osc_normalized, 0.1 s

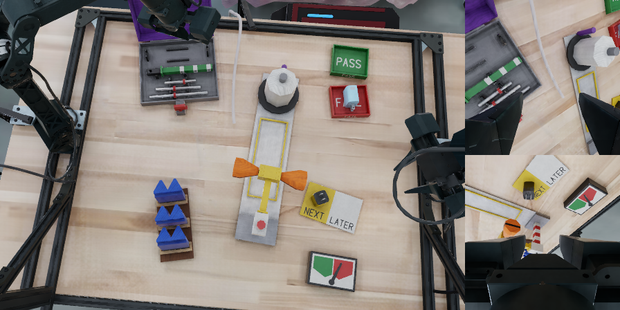R -81 -287 241, -24 52 -82, -91 -42 0, 41. L 206 142 198, -2 -43 -90, -36 -84 41, 53. Camera -258 27 964, 26 2 -97, 8 -100 0

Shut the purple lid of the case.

[0.000, 0.000, 0.000, 0.000, 0.000, 0.000, -0.05, 0.169, 0.071, 0.018, 0.099, -0.081, 0.157, -0.29]
